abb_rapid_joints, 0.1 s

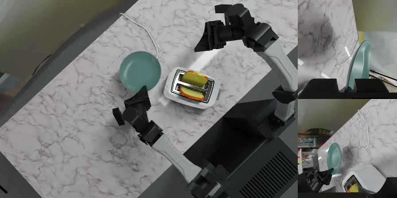R joints -1 121 138 -65 -32 40, 483 -116 292, 57 53 -63, -22 -64 -74, 47. L joints 3 114 93 -19 27 -72, 532 136 176, 71 -42 -57, 51 -25 82, 4. Camera 433 193 1320, 5 -3 -100, -70 -72 -1
T_ROB_R: MoveAbsJ [-0.7,120.7,137.7,-65.2,-32.3,40.4], vmax, fine, tool0;
T_ROB_R: g_MoveTo 47.2;
T_ROB_L: MoveAbsJ [3.0,114.1,93.2,-18.9,27.5,-71.9], vmax, fine, tool0;
T_ROB_L: g_MoveTo 3.9;

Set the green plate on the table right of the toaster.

T_ROB_R: g_MoveTo 47.1;
T_ROB_L: MoveAbsJ [-2.4,116.4,103.1,-25.9,27.2,-73.0], vmax, fine, tool0;
T_ROB_L: g_MoveTo 0.0;
